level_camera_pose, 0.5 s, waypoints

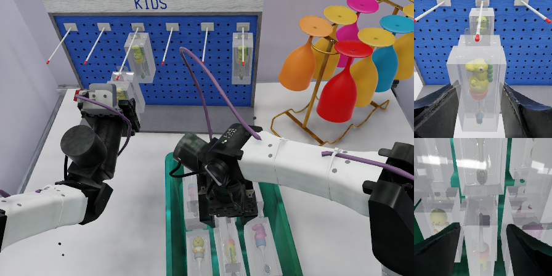R 15 648 326, -1 97 23, 100 -1 8, 54. L -215 500 542, 5 -20 98, 100 1 -5, 48. Camera 751, -3 76 65, 100 4 0
R504662331499597523600499508054 L446625385505480598600501495048

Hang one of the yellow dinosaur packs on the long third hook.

R504662332499597523600499508054 L447625389505480598600500495035
